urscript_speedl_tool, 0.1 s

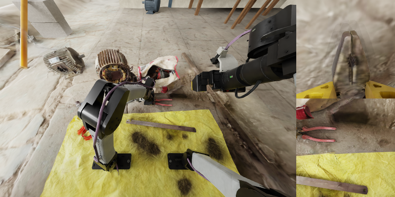R 244 263 220, -3 89 46, 100 2 2, 94. L 30 575 330, 29 93 24, 9 -28 96, 25. Camera 582, 0 85 52, 100 0 0

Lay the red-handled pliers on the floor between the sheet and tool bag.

speedl(in_tool([0.000, 0.000, 0.000, 0.00, 0.00, 0.00]), a=5) # right
rq_move(0) # right
speedl(in_tool([0.004, -0.005, 0.032, 0.00, 0.00, 0.00]), a=5) # left
rq_move(255) # left
